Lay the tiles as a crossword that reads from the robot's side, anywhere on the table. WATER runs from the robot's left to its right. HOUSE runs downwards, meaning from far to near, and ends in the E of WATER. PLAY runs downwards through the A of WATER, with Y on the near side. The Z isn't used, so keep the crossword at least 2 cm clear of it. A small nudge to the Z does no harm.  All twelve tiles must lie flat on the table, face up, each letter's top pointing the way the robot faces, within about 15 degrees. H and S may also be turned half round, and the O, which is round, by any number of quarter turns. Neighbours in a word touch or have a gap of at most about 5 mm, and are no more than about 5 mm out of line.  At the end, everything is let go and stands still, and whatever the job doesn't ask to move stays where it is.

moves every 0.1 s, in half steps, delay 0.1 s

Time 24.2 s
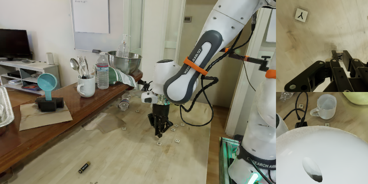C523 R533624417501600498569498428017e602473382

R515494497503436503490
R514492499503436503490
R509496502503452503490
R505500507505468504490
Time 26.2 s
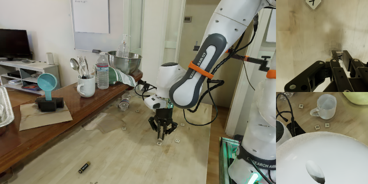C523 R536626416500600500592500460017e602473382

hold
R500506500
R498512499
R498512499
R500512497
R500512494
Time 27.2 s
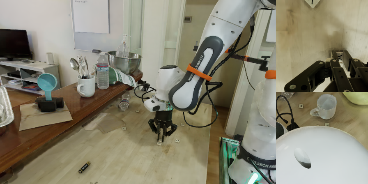C523 R536629415501600499592499461017e599474383

hold
R500498497502502501514
R500498497502502501514
R501498498500502500514
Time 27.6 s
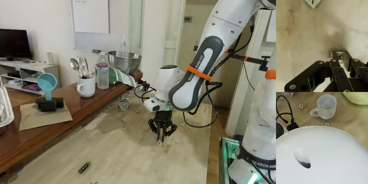C523 R536629415500600500592500461021e599474383

R503500497500502500506
R503480497
R503460497
R502452513500516500500
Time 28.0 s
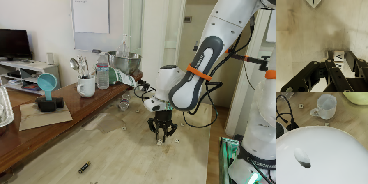C523 R536628416500600500592500461032e600474383

R504448530501530498500
R505458552500542497500
R508472573498548496500
R509484582498550496500
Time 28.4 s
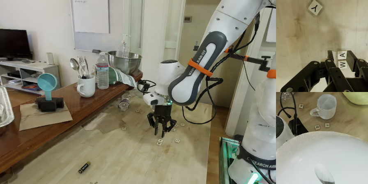C523 R534623419498600501586502449032e603473381

R509492582498552496500
R507498575497552495500
R505502568497550495500
R503508561495550493500
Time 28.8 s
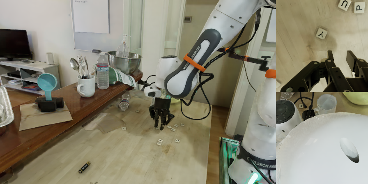C523 R535621431497600502571503429032e603473384

R504512554495548493500
R503512539495536493500
R504512532495534496500
R503512527495534496500
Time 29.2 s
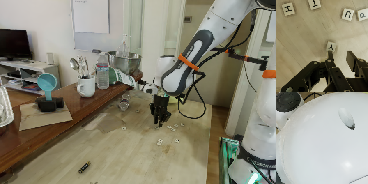C523 R535623438498600502554502416032e600474387

R503510524495532496500
R501506520495526496500
R502510513495516496500
R502514507497510497500
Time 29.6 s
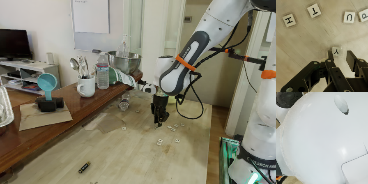C523 R535624441499600502543502410032e598475389

R503518503497508497500
R503520503497506497500
R500514506
R498510506
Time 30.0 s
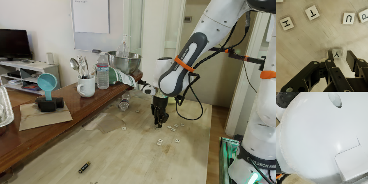C523 R536626441500600501541501409032e596476390

R496504507
R498502506
R498502506
R499502504
R499502504
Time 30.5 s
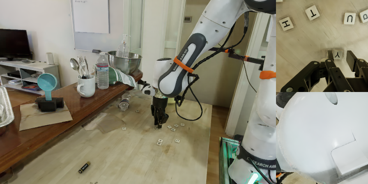C523 R535627441501600501541500409032e595476391

R499502504
hold
hold
hold
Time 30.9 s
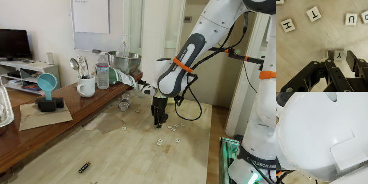C523 R535627442501600501540500408032e595476391

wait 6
R500504497
R500510497
R500512497
R501512496
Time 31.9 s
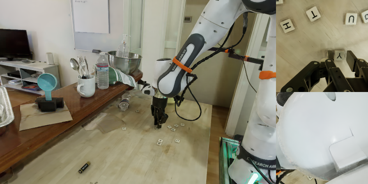C523 R535627442501600500539500408032e594477392

R503512497
R498508499
R498506499
R498504499
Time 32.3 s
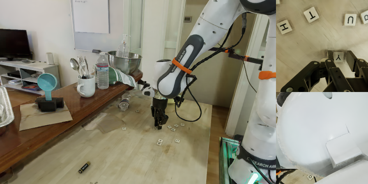C523 R536628442501600500539499408032e594477392

hold
hold
hold
hold
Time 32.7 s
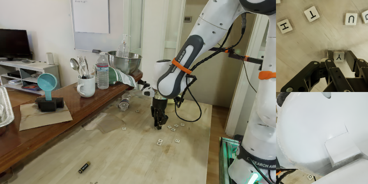C523 R535629442501600500539500408032e593477392

hold
hold
hold
hold
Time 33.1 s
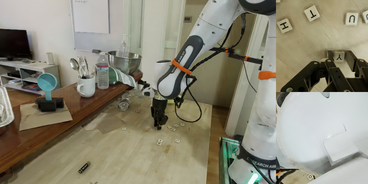C523 R535629442500600500539500408032e593477392

hold
hold
R502498501500500500469
R500498500500500500469
R500498500500500500472
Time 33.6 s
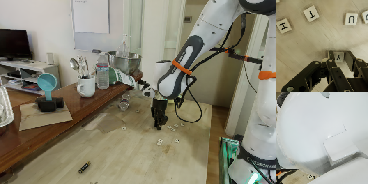C523 R536629441501600500540500408023e593477392

R500498500500500500482
R500498500500500500483
R500498500500500500483
R500478500
R500456500
R506450481500516500490
R513448461498532499490
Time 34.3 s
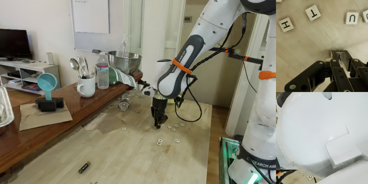C523 R535627442500600501539501408017e595477391

R522462432498546499490
R526476409497552497490
R528486400497556497490
R528488400498558496490
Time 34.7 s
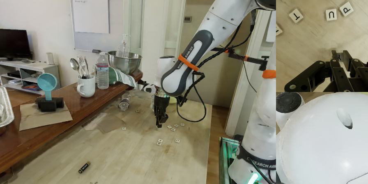C523 R536623435499600500521500402017e600474386

R526490412500558497490
R522488419501558498490
R517490446501544498490
R515492452500544500490
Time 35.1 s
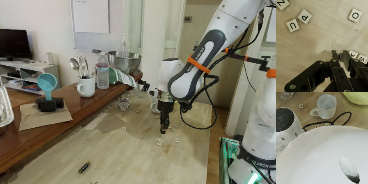C523 R539623422500600499496499400017e605473381

R512496458502544501490
R507498464502538501490
R506500466503538500490
R505502467501538498490
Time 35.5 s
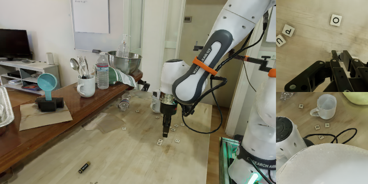C523 R541623417500600499478499402017e608472378

R504502471500536500490
R501502477502530501490
R500506484502520501490
R501510490502514501490
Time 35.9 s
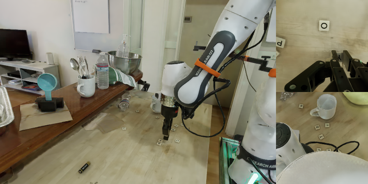C523 R542624413500600499465499406017e608472377

R498514493502510501490
R497516495501508498490
R497514495501506498490
R495512496500506497490
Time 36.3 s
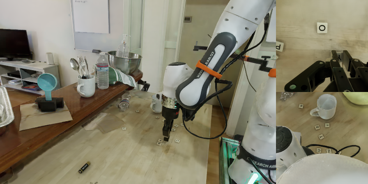C523 R542625413499600500462499407017e608472378

R497508497
R496506499501506498490
R496506499501506498490
R496506499
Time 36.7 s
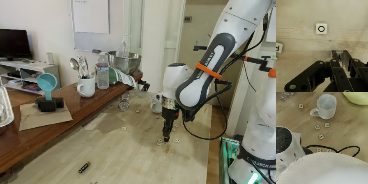C523 R542626412499600500462499408017e607472378

R496506499
R497504500
R496502502
R496500505
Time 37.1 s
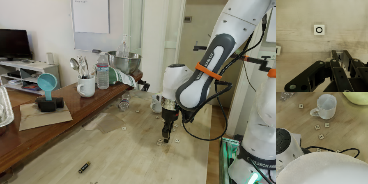C523 R542626412500600500460500409017e606472378

R496498505
R497498503
hold
hold
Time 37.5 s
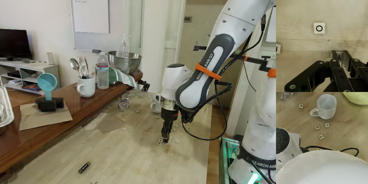C523 R542626412500600500460500408017e606472379

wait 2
R504502501
R504502501
R503508500
R502512501
R500514500
R499514502
R496510502
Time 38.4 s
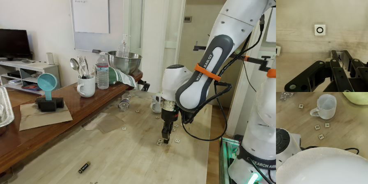C523 R542628412501600500460500408017e605473379

R496506502
R496502502
R496500502
R496500502
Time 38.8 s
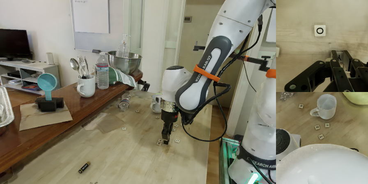C523 R542629412501600500460500408017e604473380

hold
hold
hold
hold
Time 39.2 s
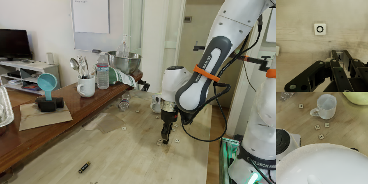C523 R542629412500600500460500408017e603473380

hold
R500500500500500500514
R500500500500500500514
R500500500500500500514
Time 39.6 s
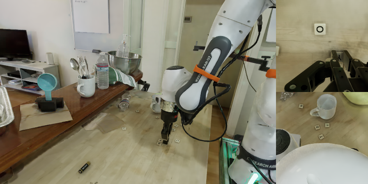C523 R542629412500600500460500408021e603473380

R500500500500500500506
R500480500
R500460500
R503454524500504500500
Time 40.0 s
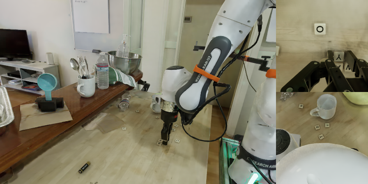C523 R542628412500600500460500408032e604473380

R509448545498508499500
R515458571498510499500
R519470588497510497500
R519482579497504497500
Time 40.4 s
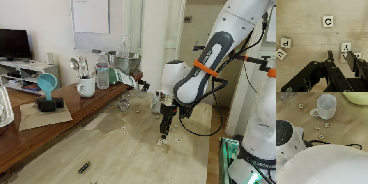C523 R541624419499600501455501411032e607472379

R519490582495504496500
R516496582495502496500
R512500566495500496500
R512502571495502496500
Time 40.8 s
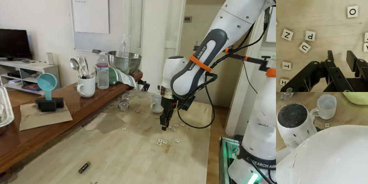C523 R543622432498600502450501413032e607472382

R513502574494502495500
R513500580494504495500
R514500585494504495500
R512500581495506496500
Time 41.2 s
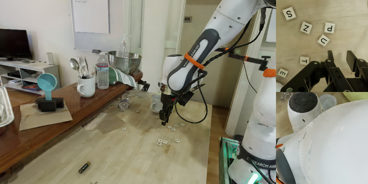C523 R544622443498600502446501416032e604473386

R511502573495506496500
R509506563495506496500
R508510552493504496500
R506508536493502496500
